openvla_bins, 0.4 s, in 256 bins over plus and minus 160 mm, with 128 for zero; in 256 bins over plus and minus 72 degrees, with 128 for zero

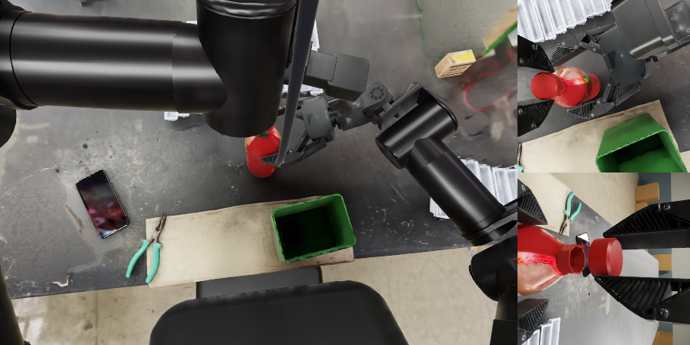R -6 -66 702, -92 26 29, -20 -95 23, 84. L 8 -93 602, 0 24 97, -21 95 -24, 32. Camera 855, 0 -24 -97

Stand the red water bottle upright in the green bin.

128 129 128 128 128 128 78 128 128 128 128 128 128 0
